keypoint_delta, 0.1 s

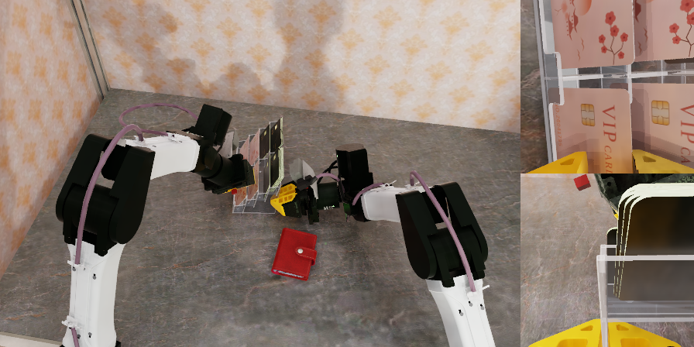R 32 824 633, -98 20 2, 1 -1 100, 2. L -42 823 684, 44 83 35, 89 -45 -3, 23. Camera 868, 0 76 65, 100 0 0

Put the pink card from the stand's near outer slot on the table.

R500500500500500505500500496 L498485499469520502478505500
